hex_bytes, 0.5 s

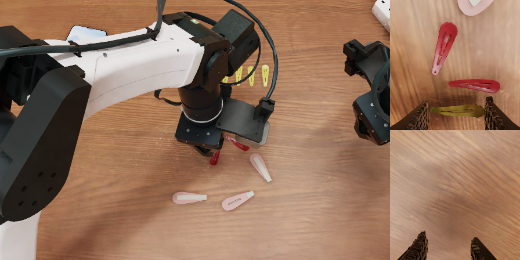R 229 601 295, -8 99 14, 89 0 45, 36. L -16 673 315, 6 100 0, -25 1 -97, 44. Camera 699, -5 90 44, 100 6 0

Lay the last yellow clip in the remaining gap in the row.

8008008008008008009E48067FE7E280F8097FE9DE
